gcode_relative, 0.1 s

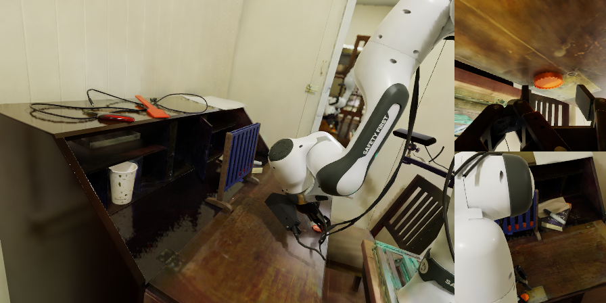R 271 -159 8, -44 -51 -74, 71 -70 5, 53. Camera 344 588 430, 33 -89 -33, -90 -39 16

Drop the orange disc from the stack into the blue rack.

G91 G1 X-0.3 Y0.5 Z-0.1 A0.0 B0.0 C0.0 S52.3
